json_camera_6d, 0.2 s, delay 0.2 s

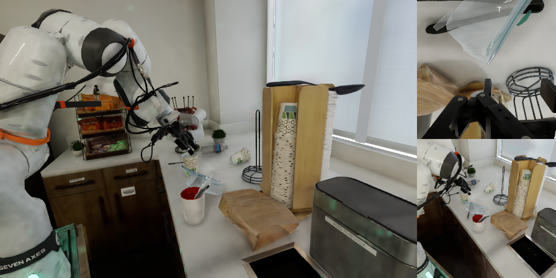R -70 56 977, 62 78 11, 22 -31 92, 62. Camera 496, -6 -96 -27
{"arm": {"position": [-0.070, 0.056, 0.977], "rotation": [-0.752, 0.548, 0.367, 0.222, -0.313, 0.923], "gripper": 0.062}}

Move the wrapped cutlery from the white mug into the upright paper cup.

{"arm": {"position": [-0.067, 0.065, 0.882], "rotation": [-0.821, 0.444, 0.359, 0.245, -0.294, 0.924], "gripper": 0.062}}
